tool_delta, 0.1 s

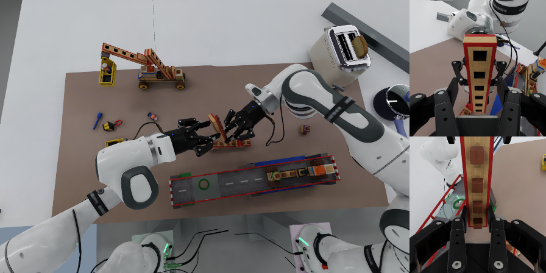R 82 682 157, -72 35 -59, -49 34 80, 31. L 32 597 164, 85 37 39, 51 -33 -80, 57. Camera 934, 1 97 23, 100 -1 0

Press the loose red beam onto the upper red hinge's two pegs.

R506497477501499505469 L495501461499499499501
